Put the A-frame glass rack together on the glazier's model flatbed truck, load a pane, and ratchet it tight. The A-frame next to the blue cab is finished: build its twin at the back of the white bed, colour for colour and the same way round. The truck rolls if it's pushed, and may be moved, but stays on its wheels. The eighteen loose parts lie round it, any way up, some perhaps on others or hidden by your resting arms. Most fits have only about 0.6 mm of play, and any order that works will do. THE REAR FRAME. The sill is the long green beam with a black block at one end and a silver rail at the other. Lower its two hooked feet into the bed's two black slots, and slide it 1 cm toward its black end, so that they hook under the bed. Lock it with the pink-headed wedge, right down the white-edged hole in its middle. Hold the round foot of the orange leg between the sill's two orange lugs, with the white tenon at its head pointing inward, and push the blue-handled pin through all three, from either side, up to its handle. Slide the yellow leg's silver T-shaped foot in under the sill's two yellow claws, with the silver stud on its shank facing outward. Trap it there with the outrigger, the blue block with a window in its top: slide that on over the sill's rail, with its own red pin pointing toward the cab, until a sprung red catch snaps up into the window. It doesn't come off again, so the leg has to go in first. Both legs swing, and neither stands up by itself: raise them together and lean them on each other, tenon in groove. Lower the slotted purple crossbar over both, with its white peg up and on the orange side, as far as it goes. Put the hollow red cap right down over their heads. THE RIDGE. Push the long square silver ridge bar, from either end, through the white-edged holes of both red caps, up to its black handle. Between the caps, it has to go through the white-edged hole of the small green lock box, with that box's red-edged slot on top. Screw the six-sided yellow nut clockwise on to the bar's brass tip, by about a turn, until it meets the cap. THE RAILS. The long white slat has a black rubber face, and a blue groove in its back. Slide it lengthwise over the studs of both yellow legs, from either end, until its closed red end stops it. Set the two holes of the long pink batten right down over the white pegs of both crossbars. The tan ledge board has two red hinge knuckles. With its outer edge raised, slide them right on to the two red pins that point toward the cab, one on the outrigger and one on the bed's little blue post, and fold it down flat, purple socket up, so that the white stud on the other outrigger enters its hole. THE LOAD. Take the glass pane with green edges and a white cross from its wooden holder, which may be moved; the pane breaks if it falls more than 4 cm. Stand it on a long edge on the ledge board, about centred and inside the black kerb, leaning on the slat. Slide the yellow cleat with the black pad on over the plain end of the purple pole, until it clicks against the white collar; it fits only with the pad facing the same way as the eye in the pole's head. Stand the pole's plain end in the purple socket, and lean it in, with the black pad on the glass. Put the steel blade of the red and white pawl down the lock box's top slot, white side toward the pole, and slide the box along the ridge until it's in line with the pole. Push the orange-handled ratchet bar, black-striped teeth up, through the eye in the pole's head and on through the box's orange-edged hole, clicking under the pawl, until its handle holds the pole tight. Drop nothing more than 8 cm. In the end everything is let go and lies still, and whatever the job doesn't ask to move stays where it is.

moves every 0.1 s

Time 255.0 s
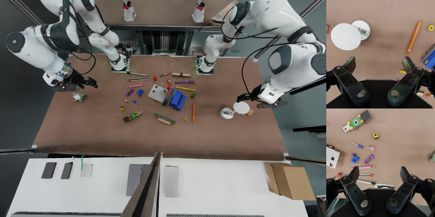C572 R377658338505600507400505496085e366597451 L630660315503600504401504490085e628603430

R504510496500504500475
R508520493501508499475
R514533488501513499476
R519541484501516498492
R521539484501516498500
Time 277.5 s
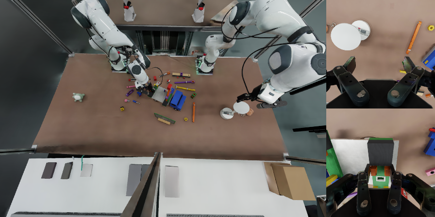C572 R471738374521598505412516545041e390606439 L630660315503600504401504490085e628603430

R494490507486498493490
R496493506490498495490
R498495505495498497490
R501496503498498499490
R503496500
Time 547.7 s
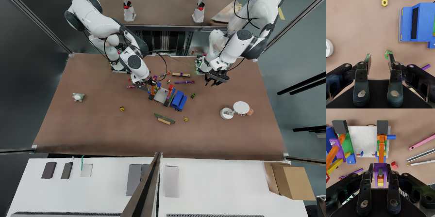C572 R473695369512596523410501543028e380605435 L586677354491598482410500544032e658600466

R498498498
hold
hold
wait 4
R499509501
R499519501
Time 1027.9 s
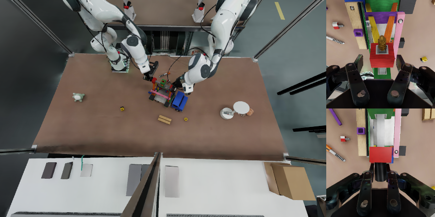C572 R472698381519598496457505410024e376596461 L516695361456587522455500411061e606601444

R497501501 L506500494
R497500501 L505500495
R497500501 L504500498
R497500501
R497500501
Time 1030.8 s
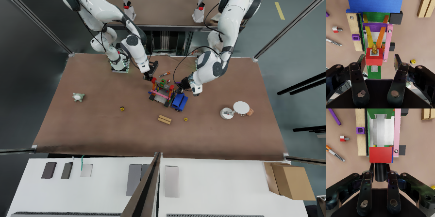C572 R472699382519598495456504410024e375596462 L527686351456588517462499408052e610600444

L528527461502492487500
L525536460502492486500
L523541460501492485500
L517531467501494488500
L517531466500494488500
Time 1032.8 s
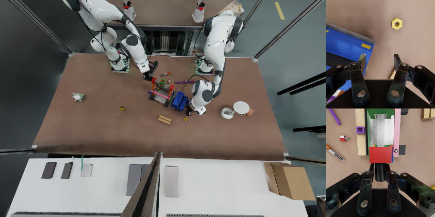C572 R472699382519598496456504410024e375596462 L550729318486599504494503400051e591618423

L519535469498493489500
L520537468498492489500
L521540468497492488500
L520541470498493489500
L517539473498494490500
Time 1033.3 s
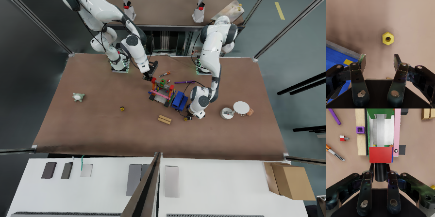C572 R472699382519598496456504410024e375596462 L554739312493600501501501400051e588624418

L515535476498495491500
L512525480499496493500
L509521484499497494500
L508518487500498495500
L507518488500499496500
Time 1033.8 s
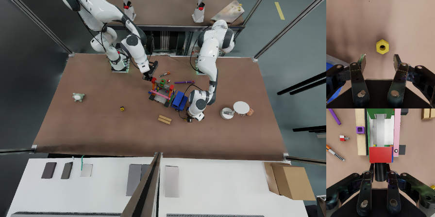C572 R471699382519598496456504410024e375596462 L557748308497600499505499400051e585630414

L506518489500499496500
L505516490500499497500
L504516490500499497500
L504516491500499497500
L504517491500499497500
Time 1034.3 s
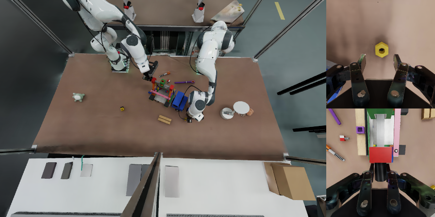C572 R471699382519598496456504410024e375596462 L557751308498600499505499400051e584632413

L504517491501499497500
L504515491
L504512491
L504510491
L503508491
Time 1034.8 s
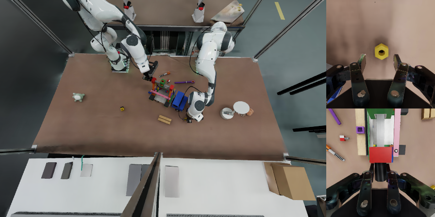C572 R471699382519598496456504410024e375596462 L557753308499600499505499400051e584633412

L503508492
L503508492
L503508493
L503506495
L502503498
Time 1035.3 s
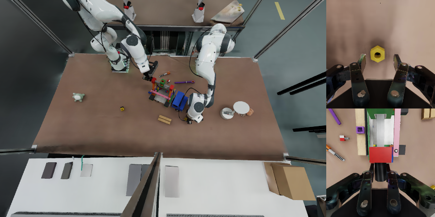C572 R471699382519598496456504410024e375596462 L558756305500600499506499400051e584636411

hold
L500497502
L500496502
L501497502
L501498503
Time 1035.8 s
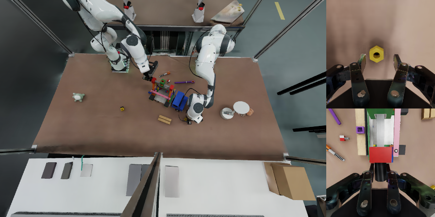C572 R471699382519598496456504410024e375596462 L558756305501600499505499400051e584637410

L501498503
L501498503
L501498503
L501498503
L501498503
L501498503
L501498503
L501499503
L501499502
L501500502
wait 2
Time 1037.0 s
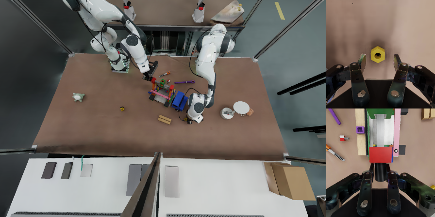C572 R471698382519598496456504410024e375596462 L558755306501600500506500400051e584636410

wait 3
L498506501
L497511502
L496514502
L497515501499500501500
L497516498
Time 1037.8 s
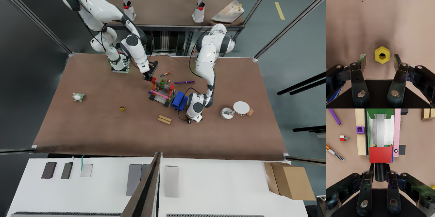C572 R471698382519598496456504410024e375596462 L558758308501600501505501400051e584636411

L498515496
L499514494
L499513493
L499514492
L499515491
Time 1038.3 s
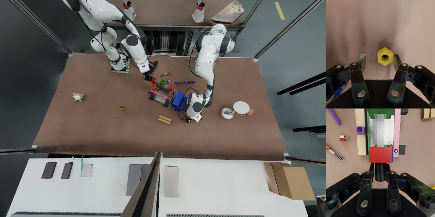C572 R471698382519598496456504410024e375596462 L557760309501600501505501400051e584636411

L499514491
L499512490
L499511490
L499509490
L499509490
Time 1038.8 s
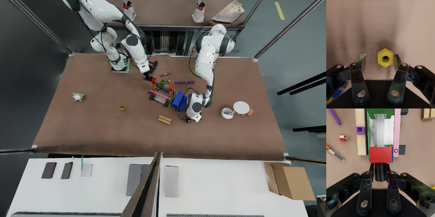C572 R471698382519598496456504410024e375596462 L558761309501600501505501400051e583637410

L499509490
L498509491
L497507493
L496503494
L496500495
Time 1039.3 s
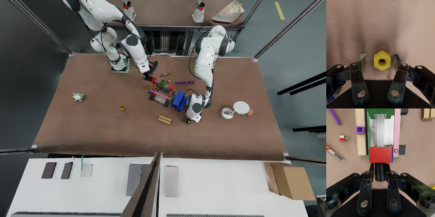C572 R471698382519598496456504410024e375596462 L558764308501600500506500400051e583638409

L497498497
L498498499
hold
hold
L501500502
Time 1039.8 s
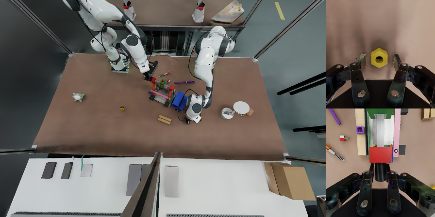C572 R471698382519598496456504410024e375596462 L557763306500600499506499400051e583639409

L501500502
L501500502
L501500502
L501500502
hold
hold
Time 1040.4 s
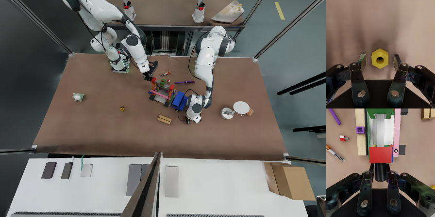C572 R472698382519598496456504410024e375596462 L557763307500600499506499400051e583639409

hold
hold
L500499500500500500460
L500499500500500500460
L500499500500500500460
L500499500500500500464
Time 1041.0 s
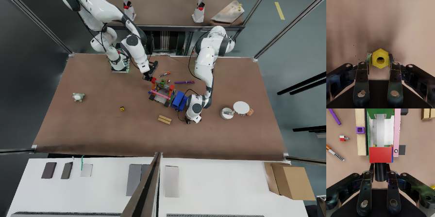C572 R472698382519598496456504410024e375596462 L557763307500600500506500400030e583639409

L500500501500500500470
L500500500500500500471
L500488501500500500471
L500476501
L498460505501497503490
L498446511503493506490
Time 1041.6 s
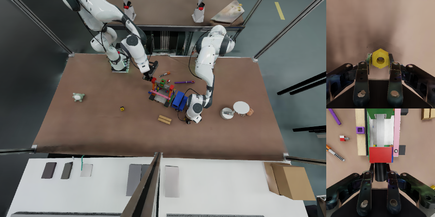C572 R472698382519598496456504410024e375596462 L556760306499600500506500400030e584638409

L497442518506487510490
L496444524508482513490
L496450529510479514490
L495455532512478514490
L493458534513478514490
